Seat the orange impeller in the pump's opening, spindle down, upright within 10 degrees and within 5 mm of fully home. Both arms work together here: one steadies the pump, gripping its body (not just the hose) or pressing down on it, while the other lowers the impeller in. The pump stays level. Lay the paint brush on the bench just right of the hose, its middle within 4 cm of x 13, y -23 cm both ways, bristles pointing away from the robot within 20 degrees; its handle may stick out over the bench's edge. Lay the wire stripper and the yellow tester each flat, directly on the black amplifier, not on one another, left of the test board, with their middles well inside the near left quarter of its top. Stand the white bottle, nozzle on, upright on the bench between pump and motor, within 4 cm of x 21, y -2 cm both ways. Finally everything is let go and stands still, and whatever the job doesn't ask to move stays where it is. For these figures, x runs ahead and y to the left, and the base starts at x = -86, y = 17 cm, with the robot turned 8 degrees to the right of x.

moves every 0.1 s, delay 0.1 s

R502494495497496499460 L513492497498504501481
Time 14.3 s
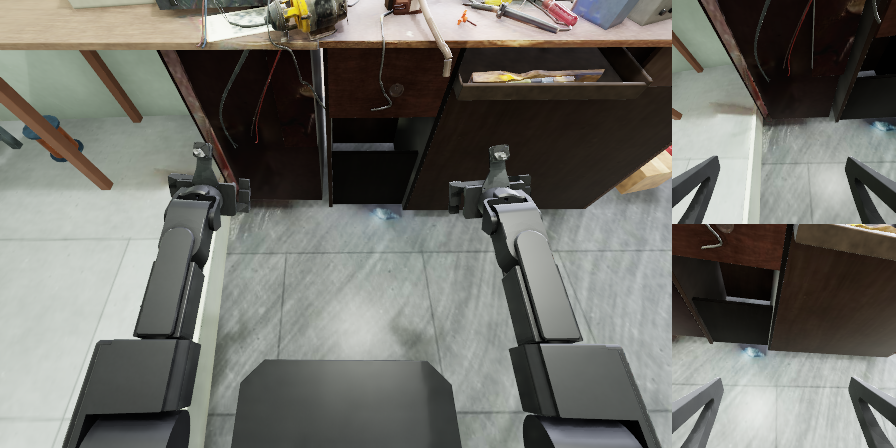C560 R578629347509553584599483500099e583605229 L439628348490554584599515502099e434605230

R503486490494493498460 L525484495495508501481
R510476490495492496465 L533475495496510502490
R507480494499495496485 L522480498499506501500
R505483493498495497500 L523480498500507501500
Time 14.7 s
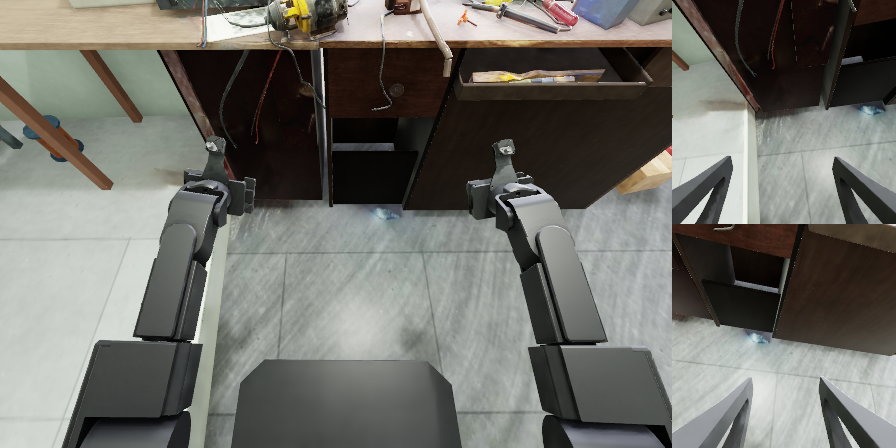C560 R579626344504561579598481510051e589604229 L447625345496560580598517492079e434605231

R502485488494492497500 L528481495496509502500
R508478488495491496500 L535474495497510502500
R506483492498495497500 L522477501500506500500
R504483493498495497500 L523477500500507500500
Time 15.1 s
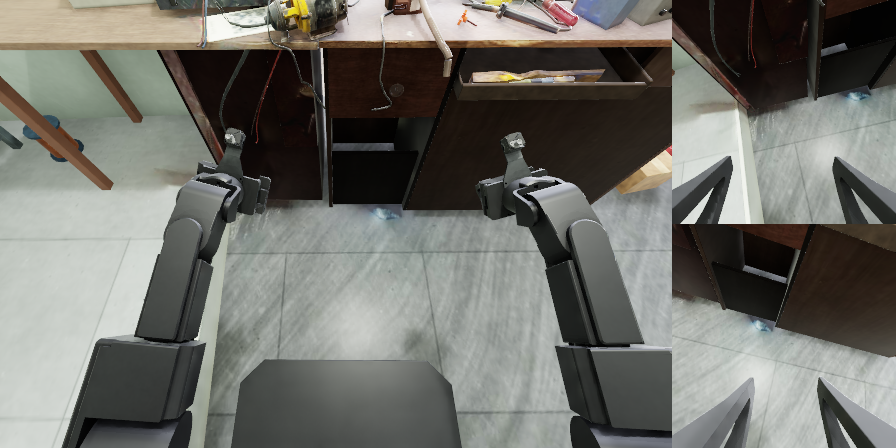C560 R580621340499568574596479521049e596601228 L456620343503565576596519481079e434605232

R502483489495492497500 L530479496496509501500
R508477490495491496500 L538473496497511500500
R507481495498495497500 L526476501500507499500
R505479497500495497500 L525478500500506500500
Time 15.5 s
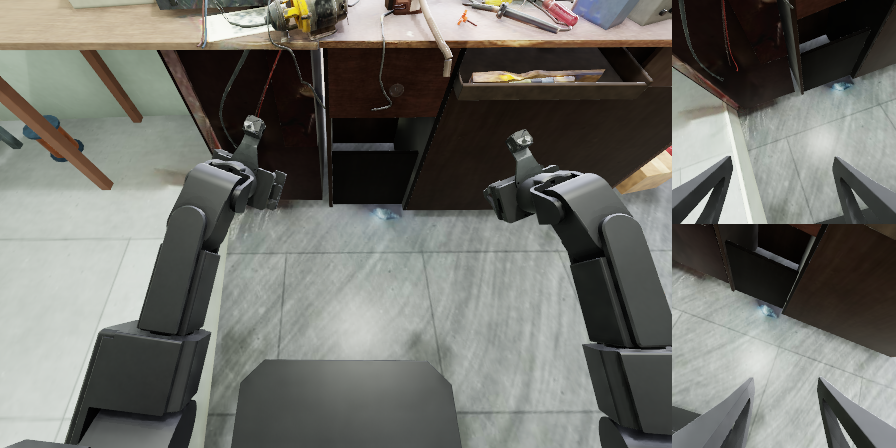C560 R581618335494575566592479532049e602598228 L466613341509570571593519470079e435605236

R503479492496492498500 L530480495496508501500
R509475492496492496500 L540473495497511500500
R508478499499495496500 L527477500500507499500
R504480497499494498500 L525479499499507499500
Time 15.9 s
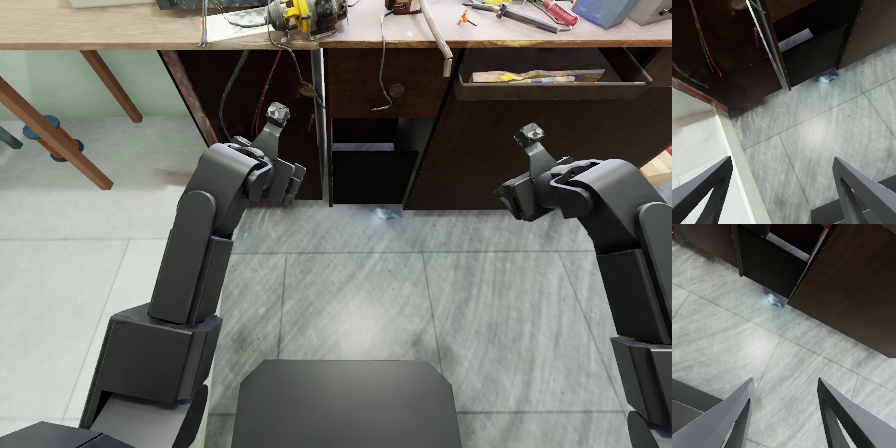C560 R583613331491580559588479542049e608594230 L476607339515574566590518459079e438604242

R502481492496492498500 L529482494495509501500
R508476491495492495500 L538473496497511500500
R504480497498495497500e524480507 L527477499500507499500
R503481497499494497500e526477507 L524480497499507500500
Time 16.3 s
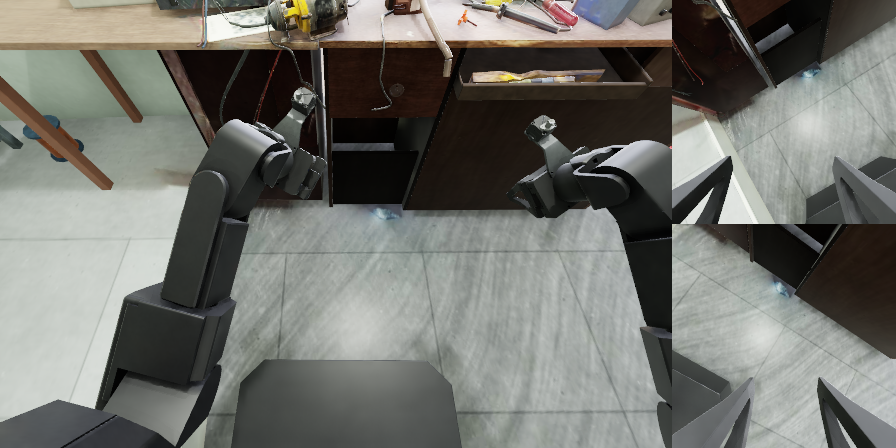C560 R585607328489585551584481551049e614589232 L486601337521578559584516449079e441603249

R500485488494490496500 L528482493496509502500e504492523
R503480490495490495500 L538474496497511500500e492482538
R500484495498493497500e526471508 L526478499500507500500
R500486494497493497500e529465508 L517483498500507504500
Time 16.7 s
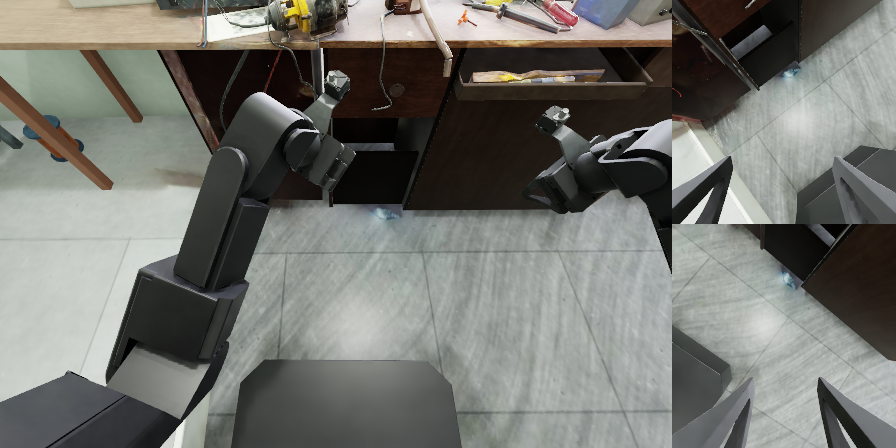C560 R586602325487589544578482560049e623581234 L498594335528581551578512439079e441598260

R503485487493490495500 L521486492495507503500e449446560
R503480489494490496500 L522479496499512509500e458433570
R499486494497493498500e520469507 L516481499500508504500
R501488493497494497500e522463508 L520487494499508503500
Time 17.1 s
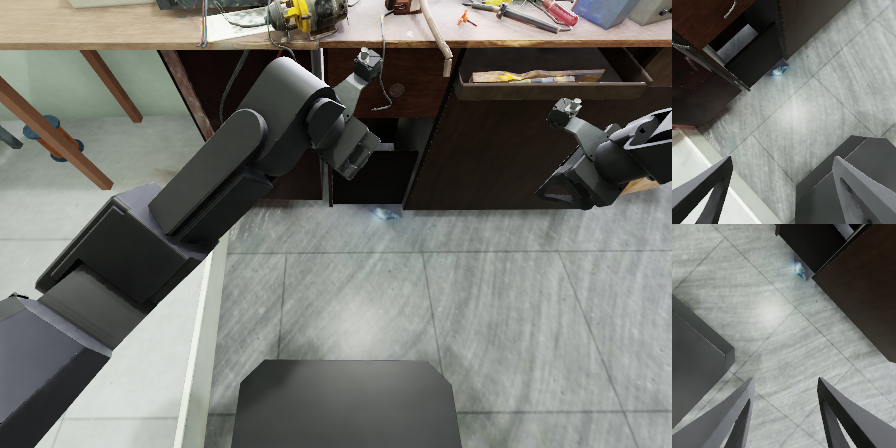C560 R588597321485593534571486569049e631570237 L506587333530584545572511431079e428581280

R504486486493491494500 L527490488494509502500e504464533
R503482488494490495500 L533479493496511503500e508450545
R498488493497493498500e513470507 L518480503500506504500
R502489492496494498500e515464506 L517490499497505503500
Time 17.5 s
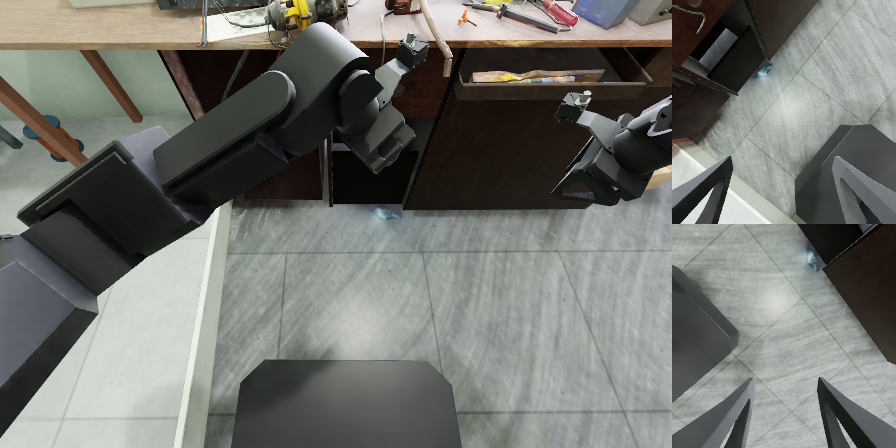C560 R589592318486596526564489576049e638559240 L517580330534587536562508422079e430567293

R506486485493490495500 L526494491493508503500e517472522
R504484489494491496500 L530483495495509503500e520462527
R500490492496494498500e507474506 L519481503500505502500
R503492493496496497500e508473505 L515491500498504502500
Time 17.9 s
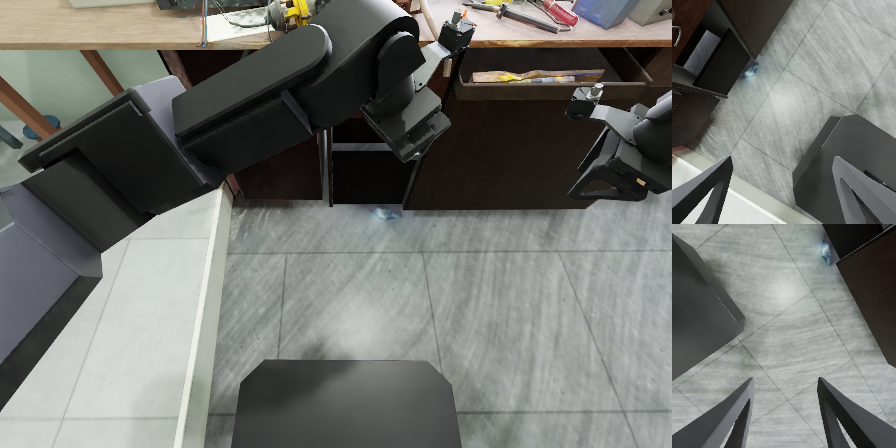C560 R590587314487598516555493583049e642548243 L526575327535590527553505416079e435556301

R505492490495495497500 L514499496495504503500e510477512
R502492493497495498500 L516494497496504502500e510470515
R501495494497497499500e504479503 L510489503501503503500
R503495494497497498500e504478503 L508495500498502501500
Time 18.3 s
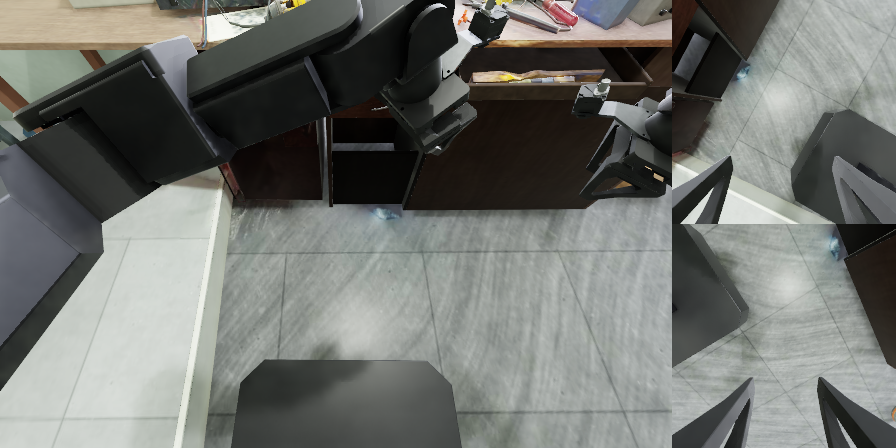C560 R591584312489599511550496587049e643541244 L532572326535591522548503412079e440548306

R504496494497498498500 L508499498497502501500e505479508
R501498495497498499500 L507499498498501501500e504473509
R500498495498498499500 L502495504502501504500
R501496496498498499500e503480502 L503496502499501502500
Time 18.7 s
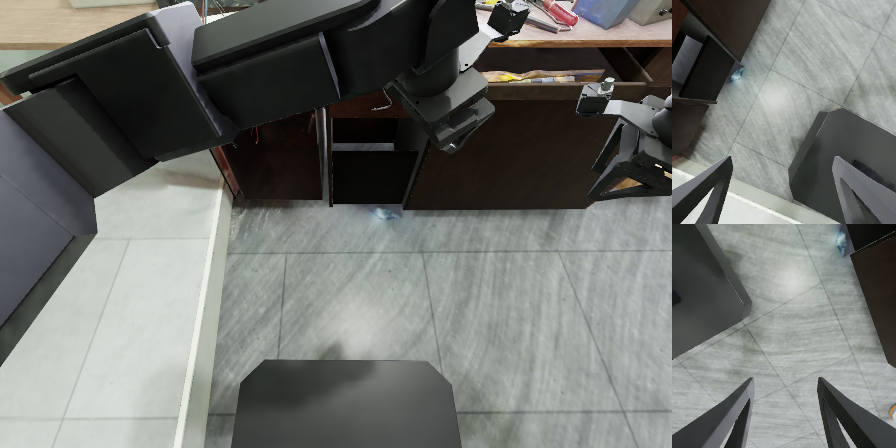C560 R591583311490599508547498588049e644535245 L535570325535592519545501411079e442541308

R502496495498498499500e503477502 L506499499497502501500e505479506
R505497496 L504499500e503473506
R501501495 L498497506503499503500
R499502496 L497501503
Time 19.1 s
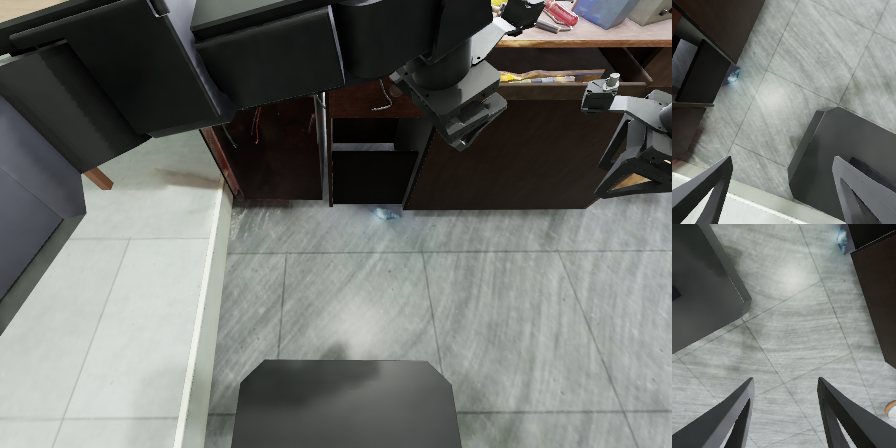C560 R592581310492599507546498589049e645530246 L538569324536592516543499410079e443534310

R499501496 L497504500
R499501496 L497503501
R499501497 L497503501
R499500498 L498502500
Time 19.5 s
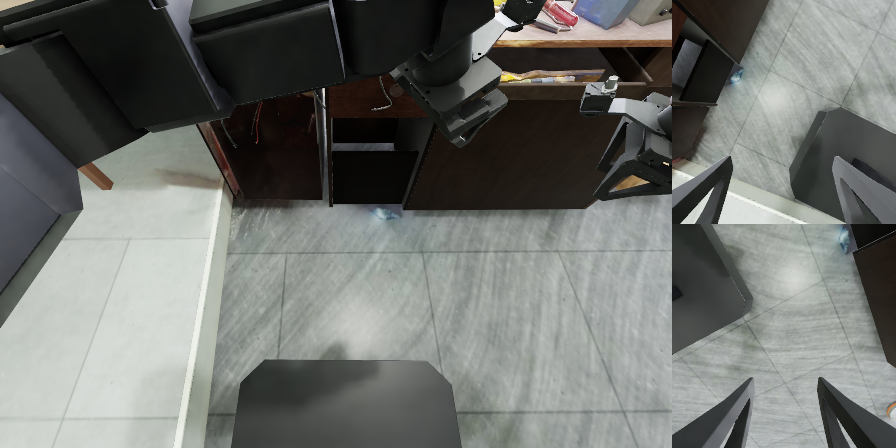C560 R592582310491599506546499589049e645530246 L538569325535592517543500410079e443533310

hold
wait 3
Le499485502
Le499470504
L496497505503500502500e500460504
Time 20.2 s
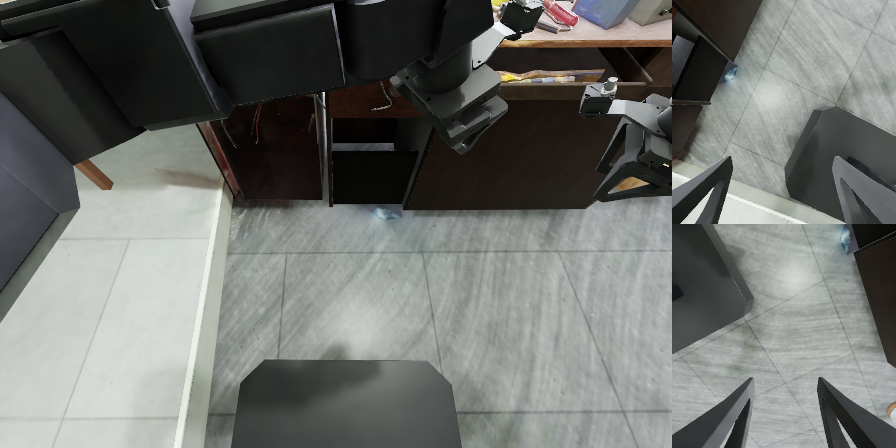C560 R592582309491599506545499589049e645530246 L538570324535592515543498410079e443530311

L498496502e501459502
L499502499e504458501
L499502499e506455500
L498498502e508451498
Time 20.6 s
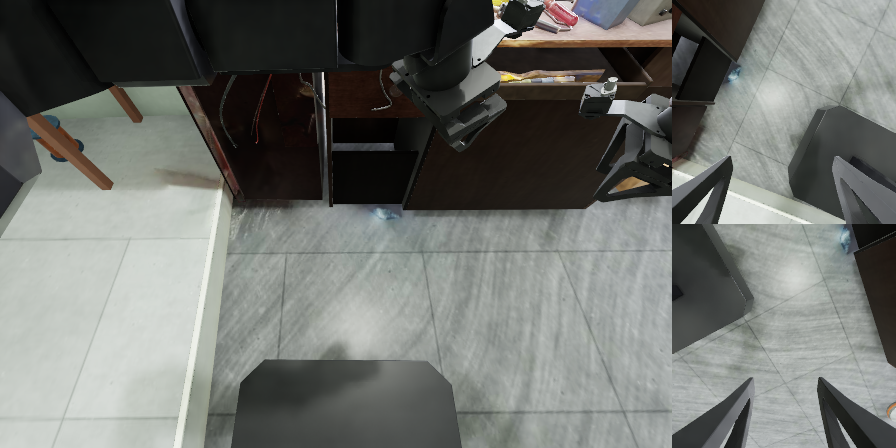C560 R592582309491599506545499589049e645530246 L538570324534593516543500410079e444518312

L499498501e510450497
Le513451495
Le515451494
Le519451492
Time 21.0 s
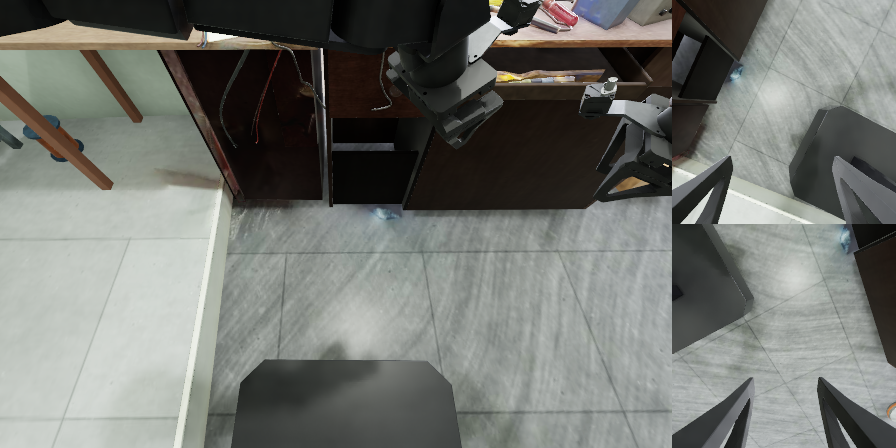C560 R592582309491599506545499589049e645530246 L537570325534593516544500410079e446504311

Le519454491
L497500503
L497500504
L499500502
